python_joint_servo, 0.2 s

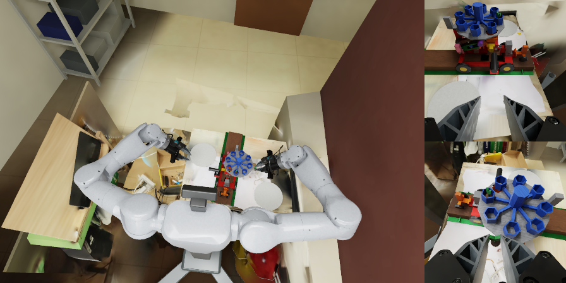R joints 44 -11 -64 -103 43 -2 58, 342 -242 208, 5 61 -79, 100 2 8, 12. L joints 33 -27 -20 -98 -35 14 -64, 369 109 191, -6 -71 -70, -100 9 0, 28. Camera -155 -47 1355, 48 3 -88, 10 -99 2
right.servo_j([0.761, -0.195, -1.113, -1.806, 0.751, -0.041, 1.019])
right.gripper.move(0.012)
left.servo_j([0.576, -0.478, -0.353, -1.718, -0.604, 0.247, -1.109])
left.gripper.move(0.028)

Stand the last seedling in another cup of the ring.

right.servo_j([0.750, -0.197, -1.109, -1.821, 0.799, -0.019, 1.002])
right.gripper.move(0.008)
